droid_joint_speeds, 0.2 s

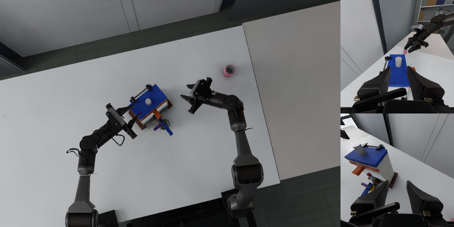R joints -2 112 -89 60 55 -80, 500 -190 204, 49 65 -59, 74 -67 -12, 47. L joints -14 106 -82 -86 46 101, 458 31 269, 45 -84 -30, -88 -47 -3, 42. Camera 237 -64 1499, 15 -3 -99, -22 -98 0

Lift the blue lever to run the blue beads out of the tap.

[0.07, -0.45, 0.55, -0.21, -0.47, -0.06, 0.54, 0.16, -0.46, 0.34, 0.49, -0.10, -0.35, 0.57]
